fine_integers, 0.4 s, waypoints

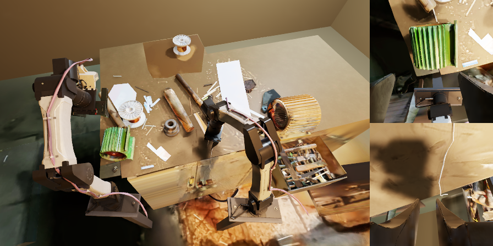R 280 -119 195, -6 3 -100, -29 -96 -1, 22. L 275 358 455, 45 0 -89, 1 -100 1, 87. Camera -149 -11 1064, 54 2 -84, 4 -100 0
28014,-11902,19480,-30881,4585,993,2180,27457,35832,45502,30501,163,7308,8700

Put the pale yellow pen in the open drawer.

28043,-11903,20284,-30881,4585,993,2200,27463,35837,45529,30493,184,7332,8700
